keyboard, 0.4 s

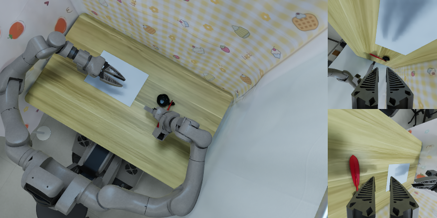R -64 1225 185, -46 81 36, -75 -57 33, 55. L -208 1182 320, 78 49 -39, 28 29 92, 29. Camera 1329, 0 99 16, 100 0 0

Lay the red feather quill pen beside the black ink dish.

R> d14 f12 s11 k3 e1 l9 x1 L> a1 f4 s1 i14 e4 j8
